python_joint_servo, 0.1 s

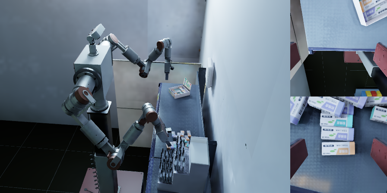R joints 135 -75 -103 -104 27 117 9, 509 -285 56, 43 10 -90, 24 -97 0, 73. L joints -130 -77 113 -113 -40 140 -44, 474 419 120, 1 -1 -100, 1 -100 1, 84. Camera 496 -1561 1259, -8 82 -56, 99 10 0
right.servo_j([2.353, -1.317, -1.795, -1.823, 0.468, 2.041, 0.153])
right.gripper.move(0.073)
left.servo_j([-2.267, -1.339, 1.973, -1.971, -0.701, 2.442, -0.769])
left.gripper.move(0.084)

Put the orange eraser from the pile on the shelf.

right.servo_j([2.346, -1.315, -1.800, -1.820, 0.467, 2.037, 0.151])
right.gripper.move(0.072)
left.servo_j([-2.271, -1.343, 1.975, -1.968, -0.701, 2.442, -0.771])
